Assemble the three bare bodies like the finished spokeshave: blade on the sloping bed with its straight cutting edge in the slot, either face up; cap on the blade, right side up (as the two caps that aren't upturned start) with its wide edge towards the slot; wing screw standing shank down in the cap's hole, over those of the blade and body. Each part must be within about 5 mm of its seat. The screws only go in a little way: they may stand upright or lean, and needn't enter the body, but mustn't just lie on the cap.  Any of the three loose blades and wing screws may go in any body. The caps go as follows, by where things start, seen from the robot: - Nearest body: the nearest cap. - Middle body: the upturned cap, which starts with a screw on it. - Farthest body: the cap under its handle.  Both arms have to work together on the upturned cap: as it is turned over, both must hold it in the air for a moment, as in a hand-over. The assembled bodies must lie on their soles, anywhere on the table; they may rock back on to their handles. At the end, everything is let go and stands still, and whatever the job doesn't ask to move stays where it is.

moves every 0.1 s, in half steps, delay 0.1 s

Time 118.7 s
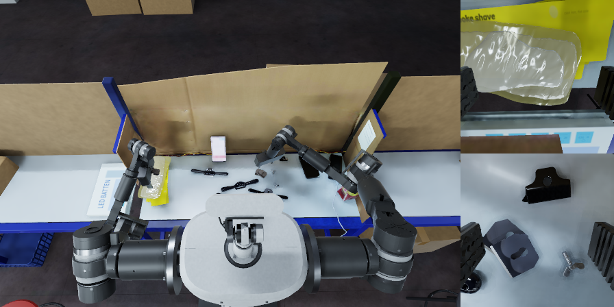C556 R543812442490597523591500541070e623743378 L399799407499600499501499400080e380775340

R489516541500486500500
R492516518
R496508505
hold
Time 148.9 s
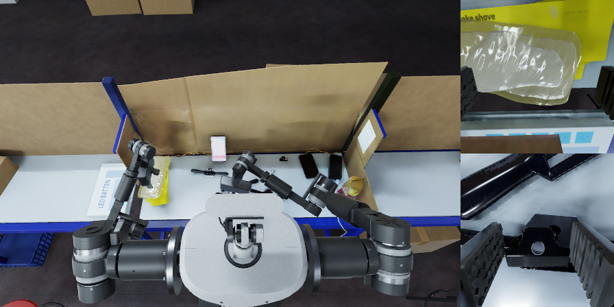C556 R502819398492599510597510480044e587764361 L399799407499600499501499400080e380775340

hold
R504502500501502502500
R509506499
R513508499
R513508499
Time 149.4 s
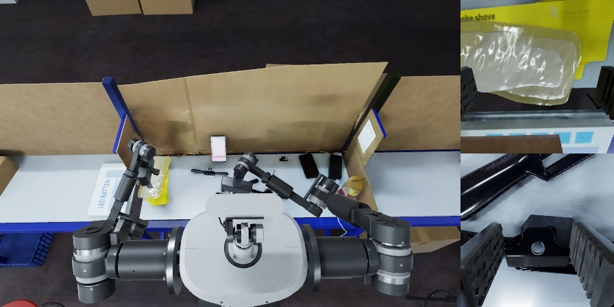C556 R503819398491599511597511480044e588764360 L399799407499600499501499400080e380775340

R511508498
R509506499
R504504500
hold
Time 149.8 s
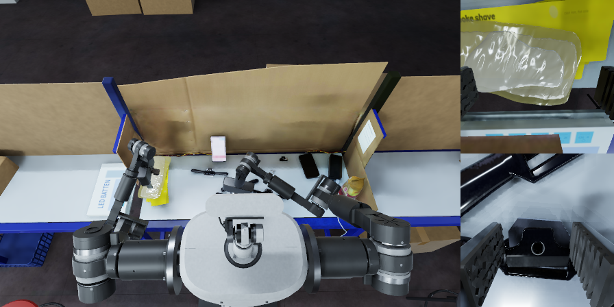C556 R505820398491599511597511479044e590765360 L399799407499600499501499400080e380775340

hold
hold
R500498500500502500514
R500498500502502499513
R498498501502500499505
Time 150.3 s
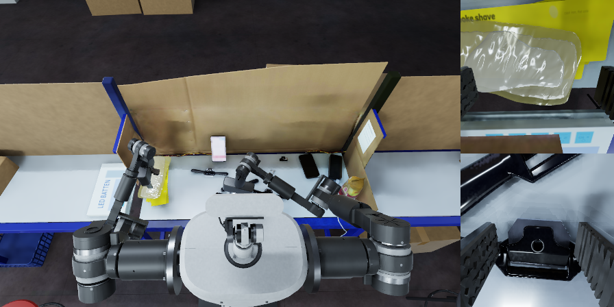C556 R505821398491599511597511479054e590765360 L399799407499600499501499400080e380775340

hold
R499496503
R498494501
R498478497501500495500
R496462493505502488500
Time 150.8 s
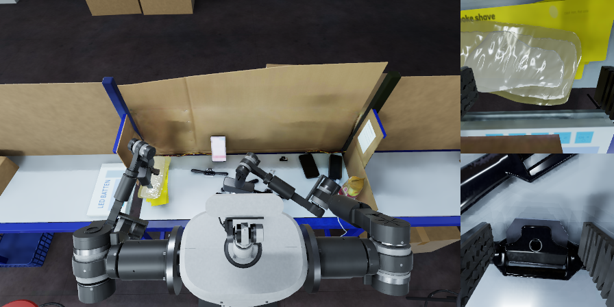C556 R506820398493599511597509478057e589765360 L399799407499600499501499400080e380775340

R491454492510502485500
R487454486511500482500
R491472492506500490500
R492488498
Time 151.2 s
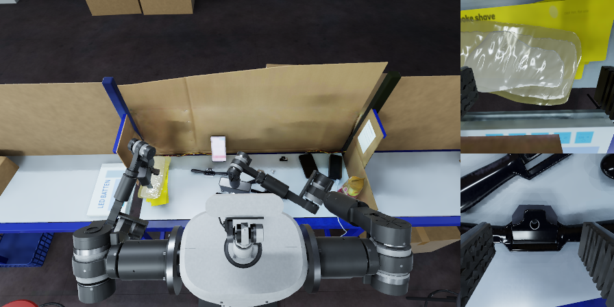C556 R505812395504599516597500478057e583761362 L399799407499600499501499400080e380775340

hold
hold
R508500509500500500524
R517500520498500501524
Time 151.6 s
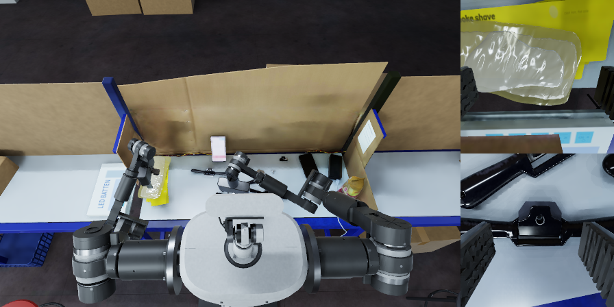C556 R504811395504599517597500478064e582760363 L399799407499600499501499400080e380775340

R539500542495502503510
R556500560493504504500
R574500580493506504500
R585498590491508505500
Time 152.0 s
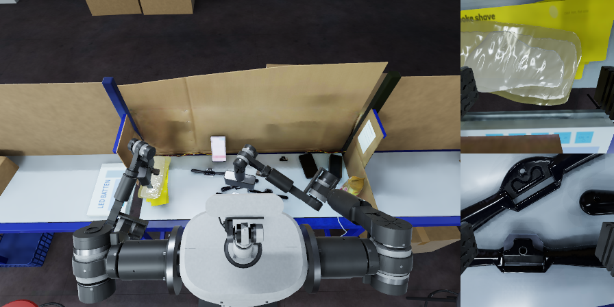C556 R512811405502599513597501477080e589759366 L399799407499600499501499400080e380775340

R590498596491508505500
R590498596491508505500
R585500590491508505500
R579504584491508505500
